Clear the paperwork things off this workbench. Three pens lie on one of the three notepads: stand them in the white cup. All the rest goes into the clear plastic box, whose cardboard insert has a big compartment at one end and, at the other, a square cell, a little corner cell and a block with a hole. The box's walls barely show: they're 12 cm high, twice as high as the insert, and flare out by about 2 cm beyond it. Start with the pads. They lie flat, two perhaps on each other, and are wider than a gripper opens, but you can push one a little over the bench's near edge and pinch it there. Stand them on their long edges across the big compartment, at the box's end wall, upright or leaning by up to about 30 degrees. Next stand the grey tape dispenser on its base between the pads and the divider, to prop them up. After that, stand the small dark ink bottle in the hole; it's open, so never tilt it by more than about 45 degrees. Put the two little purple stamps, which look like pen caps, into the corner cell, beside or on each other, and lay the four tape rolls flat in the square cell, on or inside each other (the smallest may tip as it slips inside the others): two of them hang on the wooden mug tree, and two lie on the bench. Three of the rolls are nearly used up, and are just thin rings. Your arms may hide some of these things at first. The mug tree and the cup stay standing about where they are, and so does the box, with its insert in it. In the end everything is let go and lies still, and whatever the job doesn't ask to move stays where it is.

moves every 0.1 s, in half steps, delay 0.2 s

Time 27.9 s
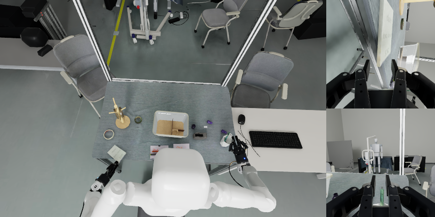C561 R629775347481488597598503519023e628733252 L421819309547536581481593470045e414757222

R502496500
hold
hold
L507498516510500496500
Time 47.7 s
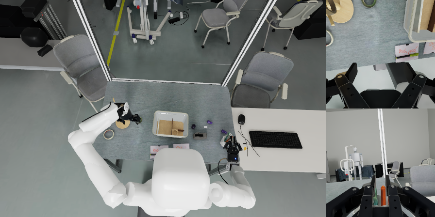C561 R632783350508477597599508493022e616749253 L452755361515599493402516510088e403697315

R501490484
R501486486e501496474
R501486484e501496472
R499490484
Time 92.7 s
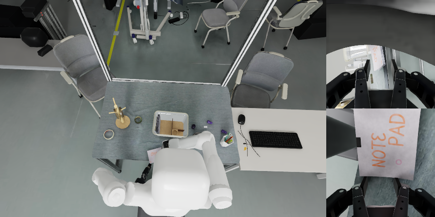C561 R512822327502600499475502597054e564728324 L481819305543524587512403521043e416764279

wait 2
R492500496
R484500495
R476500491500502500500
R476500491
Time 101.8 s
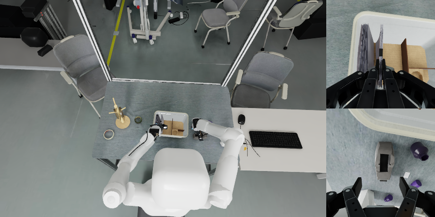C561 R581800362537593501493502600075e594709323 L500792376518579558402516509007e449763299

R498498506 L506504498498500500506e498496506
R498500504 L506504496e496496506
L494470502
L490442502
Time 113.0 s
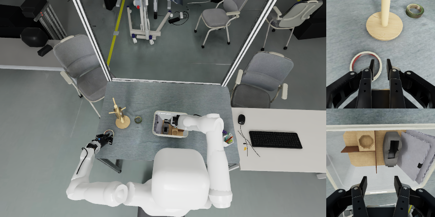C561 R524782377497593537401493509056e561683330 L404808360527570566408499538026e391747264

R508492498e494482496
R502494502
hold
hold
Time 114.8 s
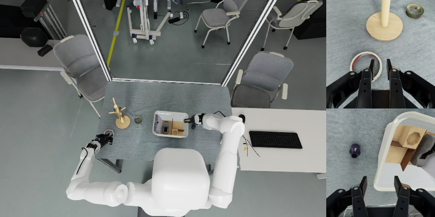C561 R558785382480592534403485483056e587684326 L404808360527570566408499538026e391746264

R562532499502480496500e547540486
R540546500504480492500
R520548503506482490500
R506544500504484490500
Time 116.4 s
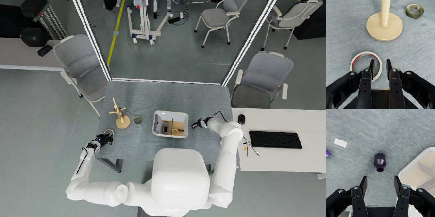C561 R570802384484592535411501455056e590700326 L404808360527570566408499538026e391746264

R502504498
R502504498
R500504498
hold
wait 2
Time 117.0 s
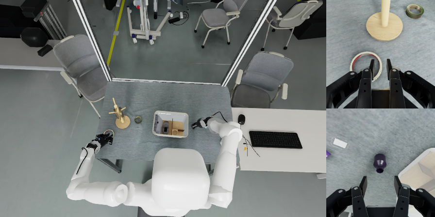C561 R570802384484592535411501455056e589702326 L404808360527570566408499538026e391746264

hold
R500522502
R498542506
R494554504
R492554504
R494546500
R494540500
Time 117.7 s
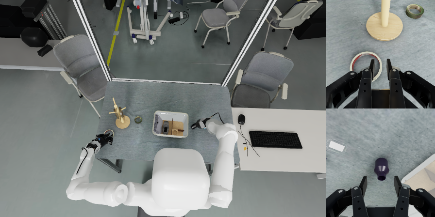C561 R570811385484592535411502455056e586709326 L404808360527570566408499538026e391746264

R494526500
R494518498
R496506500500500502469
R496502500500500502469
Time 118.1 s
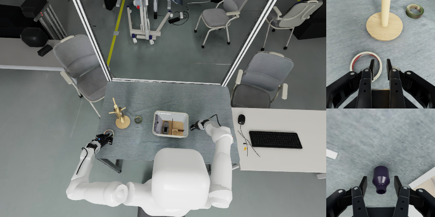C561 R570817385484592535411502454056e584716325 L404808360527570566408499538026e391746264

R498500502502500500480
R498500502502502500492
R496500500500500500492
R496500498500500502492
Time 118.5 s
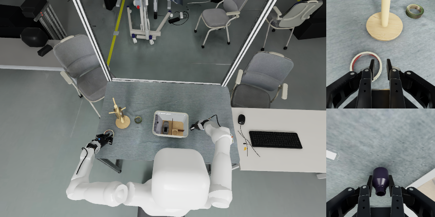C561 R570817386484592535411502455034e584716325 L404808360527570566408499538026e391746264

R498460498
R500420500
R505428514
R505468514
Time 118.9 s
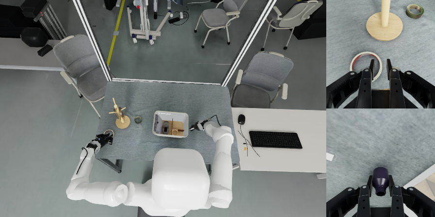C561 R569809385483592535411501454034e586711326 L404808360527570566408499538026e391746264

R504496502
R504498502
R504498502
hold
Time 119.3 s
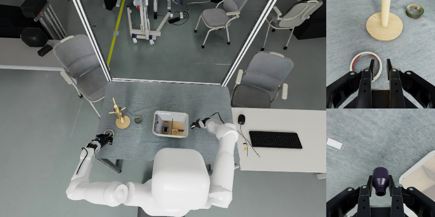C561 R569807385484592535411501454034e588704326 L404808360527570566408499538026e391746264

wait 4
R502454502500512500490
R502406504500522500490
R484378511502528500490
R466380506502532500490
R444408494502530502490
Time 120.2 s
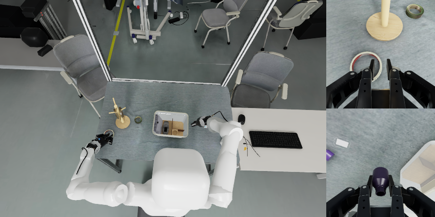C561 R570793385490593536405502468034e589694326 L404808360527570566408499538026e391746264

R433430489502528502490e488454499
R427460481500522502490e478478503
R427476479502516502490
R429492473500514500490
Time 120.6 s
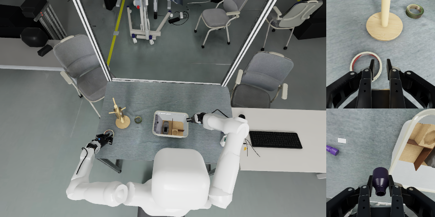C561 R557779382499592538400502492034e587683326 L404808360527570566408499538026e391746264

R429500471500512500490
R431510469500512502490
R434518463498512502490e443502513
R436524461498514500490e435502513
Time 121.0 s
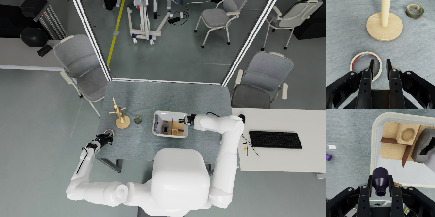C561 R544779376503592539400501504034e579683328 L404808360527570566408499538026e391746264

R440522467502514498490
R442532467500520500490
R444540464498522502490e440532509
R461548480498514500490e444530506
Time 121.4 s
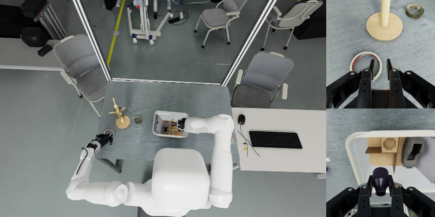C561 R533784369509592538402502518034e569686330 L404808360527570566408499538026e391746264

R484550491
R496548494
R496530494
R496522498e468498499
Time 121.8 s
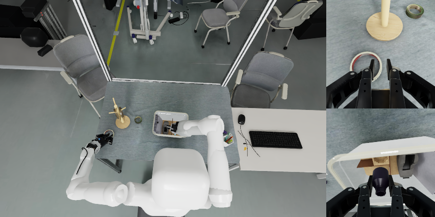C561 R530792368510592537403502522034e562691331 L404808360527570566408499538026e391746264

R496522500e462496498
R498518504
R498518500
R498520498
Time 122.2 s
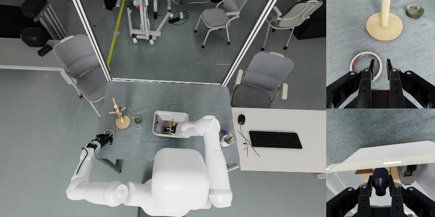C561 R530796368511592537403502522034e559693331 L404808360527570566408499538026e391746264

R496518498
R498518498e484508499
R498518498e484506499
R498508498
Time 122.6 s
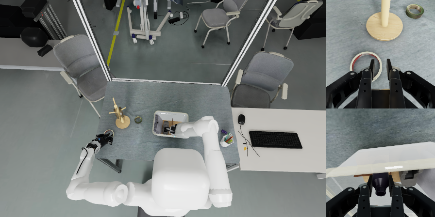C561 R530799367510592537403502522034e557695331 L404808360527570566408499538026e391746264

R496504498
R496502498
R498502498
R498502498
R498502498
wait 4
R500502500500494502490
R500504500500486500490
R506506500500482498490
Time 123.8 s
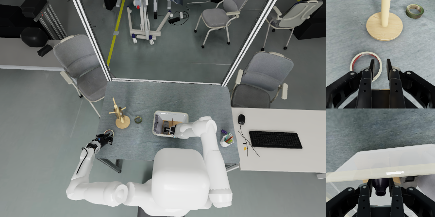C561 R529800368508592537402501519034e556695331 L404808360527570566408499538026e391746264

R504504502500480500490
R502508502500488500490
R504514502
R502520500
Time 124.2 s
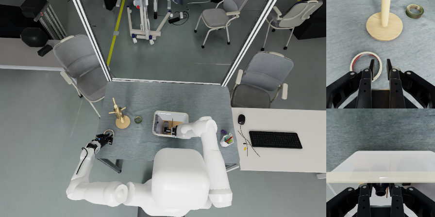C561 R530802368505592538400502509034e556696331 L404808360527570566408499538026e391746264

R502522500
R500512500500500500514
R500504500500500500512e508510500
R500500500500500500509e510506502
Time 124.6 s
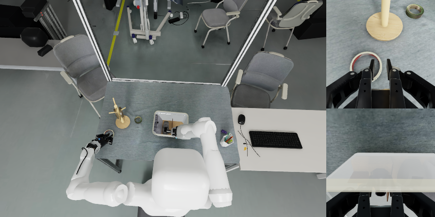C561 R530805368505592538400502509035e556698331 L404808360527570566408499538026e391746264

hold
hold
hold
R502460500
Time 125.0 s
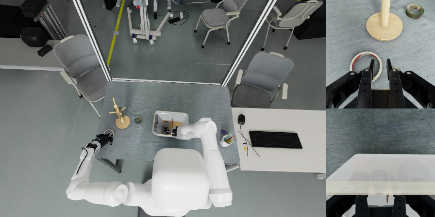C561 R530805367505592538400502508044e558697331 L404808360527570566408499538026e391746264

R502420498
R524398501
R550402498
R578412495
R592418494
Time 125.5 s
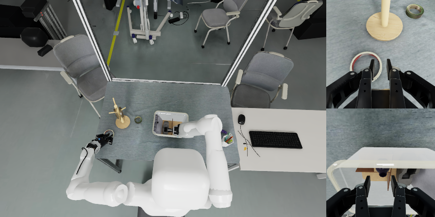C561 R535789365505593537400502508044e564684330 L404808360527570566408499538026e391746264

R600420492
R598420490e564414457
R558450495e533446473
R518478503
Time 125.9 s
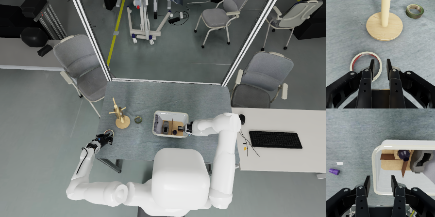C561 R553774363504593537400501508044e576670325 L404808360527570566408499538026e391746264

hold
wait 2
R518510509500516502500
R535522518500532504500
R545530522500538504500
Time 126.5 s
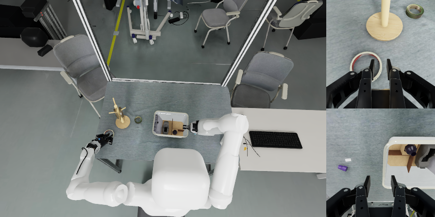C561 R558773364507592538401501516044e580667323 L404808360527570566408499538026e391746264

R545530520500538506500
R547530520502538506500
R547532520502540506500
R547532518502540504500
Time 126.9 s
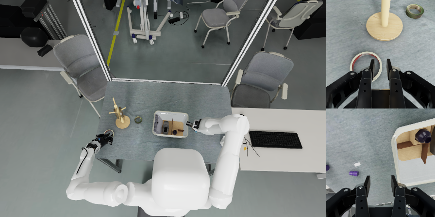C561 R567778368513592536410496543044e584673324 L404808360527570566408499538026e391746264

R547532518502538504500
R547530516502538506500
R549530516504538506500
R549530516504538506500
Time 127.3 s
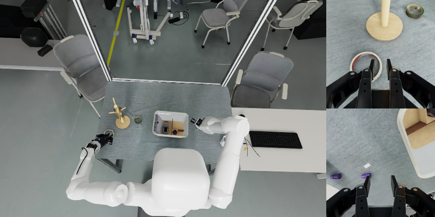C561 R577784372520592533425492566044e588680325 L404808360527570566408499538026e391746264

R549530514504538506500
R549530514504538506500
R549530512504538506500
R548528510506538504500
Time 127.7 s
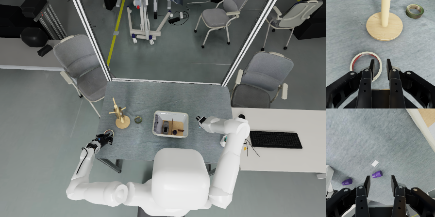C561 R585788375524592531443488582044e591686325 L404808360527570566408499538026e391746264

R548528508506538504500
R548528508506538506500 L502522506
R550528508506538506500 L505542512
R550526506506538506500 L511548514
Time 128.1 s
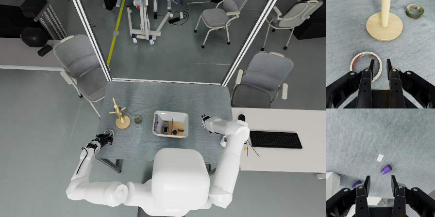C561 R594793377529592528468482593044e594692324 L404809360526570567408498538026e392747265

R548526504506538506500 L511542514
R548526502506538506500 L509532512
R550526502508538504500 L508524508e507502520
R550524500508538504500 L506512504500500500474e499496512
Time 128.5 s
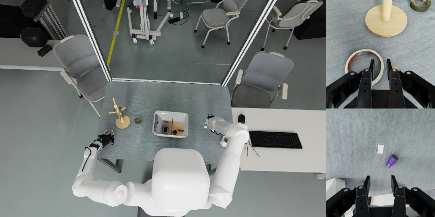C561 R605799378532592524499475597044e597700323 L405818363527570567408499538026e395751269

R548524498508538506500 L498502500500500502474
R548522498508538506500 L498498500500500500485
R548522496508538506500 L500500500500500500493
R548522496508536506500 L500502500500500500493
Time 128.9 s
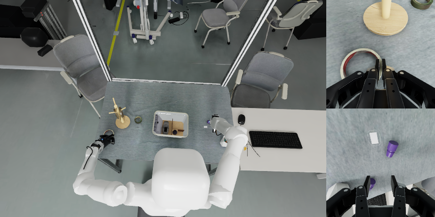C561 R614802379534592521526469592044e598707322 L405819363526570567408499538008e395751271

R550522494508536506500 L500502500500500500493
R538516492506528504500 L500484500
R524512493504518502500 L502472500
R516508497504512502500 L496470498
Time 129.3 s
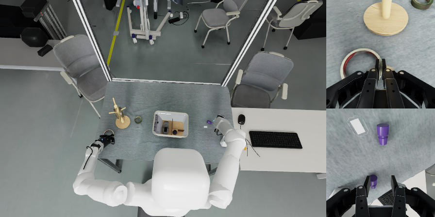C561 R622806378535592518546466582044e599712320 L406817363527570567408499538008e394750270

R514506495502510502500 L496478496
R512506495502508500500 L498482498
R510504498502508500500 L498484498
R508504496500508502500 L498486498e488484499
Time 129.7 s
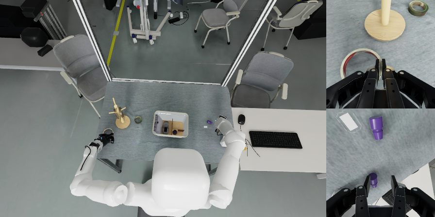C561 R624806378536592518551465578044e599714319 L406812363527570567408499538008e392748269

R508504498500506502500 L498486498e488484499
R508506498500506500500 L498484500
R504506498 L498488500
R500504496 L498494500
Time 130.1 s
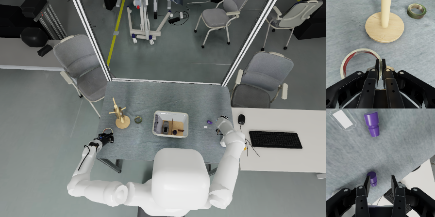C561 R625807378536592517555464576044e599715319 L406810363527570567408499538008e391746269

R500502496
hold
hold
hold
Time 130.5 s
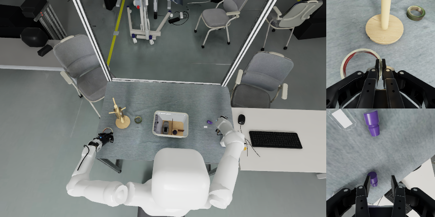C561 R625807378536592517555465576044e599715319 L406809363527570567408499538008e390745269

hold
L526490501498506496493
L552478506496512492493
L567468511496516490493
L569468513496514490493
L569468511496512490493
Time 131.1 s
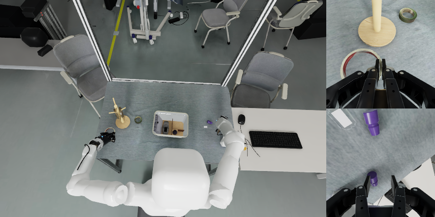C561 R625807378536592517555465576044e599715319 L413806363534571562410504544008e391745270

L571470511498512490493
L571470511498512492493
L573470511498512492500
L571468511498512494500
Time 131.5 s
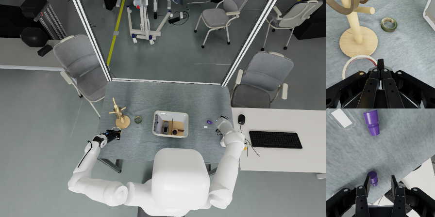C561 R625807378536592517555465576044e599715319 L426800365543571557415511551000e392746273

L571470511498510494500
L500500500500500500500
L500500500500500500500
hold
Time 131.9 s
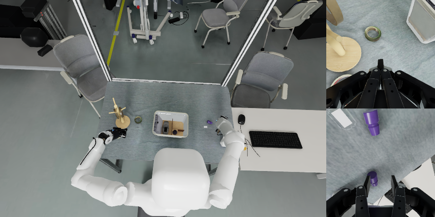C561 R625807378536592517555465576044e599715319 L436796366548569554418514555000e394747276

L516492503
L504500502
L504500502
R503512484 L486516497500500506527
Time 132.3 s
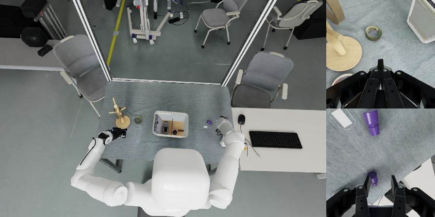C561 R625808377536592517555465575044e600715318 L435796366547571553417513555003e393746276

R504524466 L468534491500500510527
R513536471 L457544486501500512520
R517544485 L455546484501498514500
R514542495 L455546482499498514500
R508536498 L455546482499498514500
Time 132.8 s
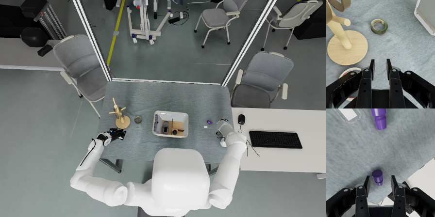C561 R628813374536592517556464575044e600718317 L429803364541573554417506555026e393746275

R506528502 L464550490501500512500
R504524500 L476554493500500508500
R500516498500500500487 L494550500
R498508498500500500487 L504542506
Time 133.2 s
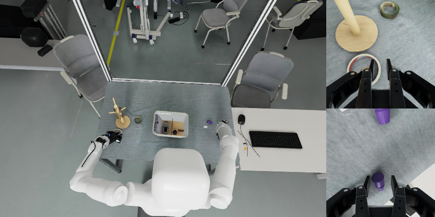C561 R630818374536592517555464575044e596726316 L421813362534576555416499554026e394748274

R500504500500500500491 L508528508
R500506502 L508520506
R498508500500500502478 L504510504500500500474
R496506498500498502478 L504504502500500500474
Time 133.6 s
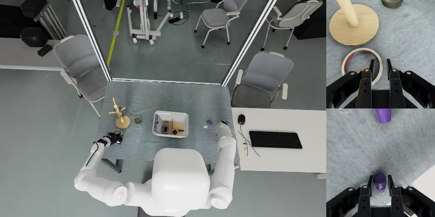C561 R630819374536592517556464575032e594729316 L421819363534577555416499554026e396750276

R496504498500498500484 L502500502500500500486
R496504498500500500484 L502500502500502500493
R496504498498500500484 L502500502500502500493
R496504496 L502500502500500500493
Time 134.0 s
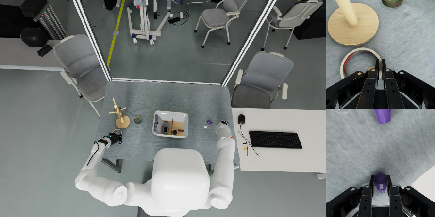C561 R630819374536592517556464575026e593731316 L421820363534577554416499554008e397751276

R498504498e504498500
R498502498
R498504498e504498500
R498504498
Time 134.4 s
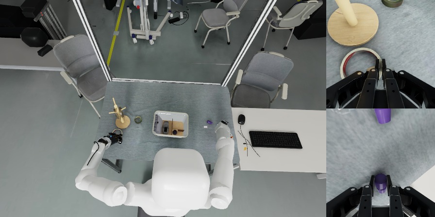C561 R630819374536592517556464575026e593730316 L422820363534577554416499554008e397751276

R492482494e544444506 L500480500
R486460491e568408509 L500460500
R484442493e566406505 L492450500
R492430504 L492452498
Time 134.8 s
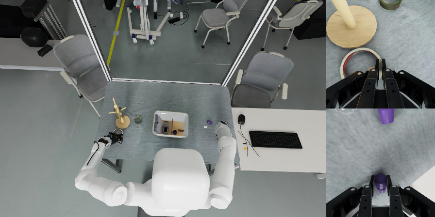C561 R627816372536592515555466576026e598723316 L423814363535577554416500554008e396749276

R496456504 L494472498
R504478508 L494490498
R506492506 L496502496e494490500
R506494506 L494500498
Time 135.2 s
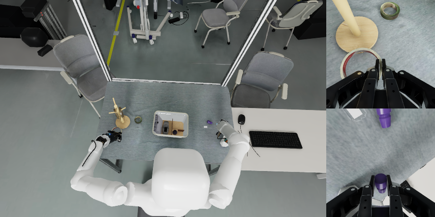C561 R626810372536592516556465575026e604714316 L423810363535577554416499554008e393747275

R506494506 L494498500
R506494504 L494498502
R502496504 L498500500
R502498502
